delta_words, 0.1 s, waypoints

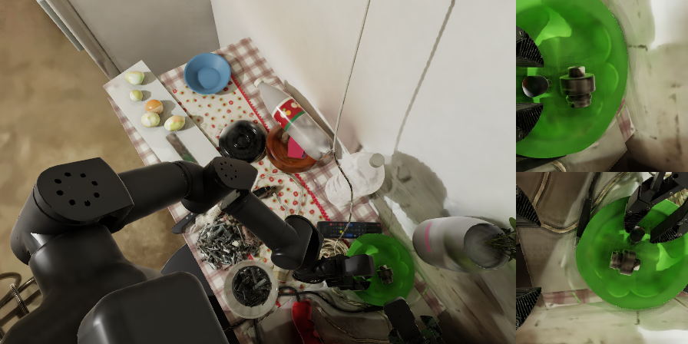R 386 904 -156, 28 94 18, 84 -33 42, 64. L 314 1024 -32, 73 68 -8, 3 -15 -99, 39. Camera 1063, 0 96 27, 100 0 0

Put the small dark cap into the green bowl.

R right 0 tipaway 0 open 1 L left 1 up 1 tipaway 0 open 3
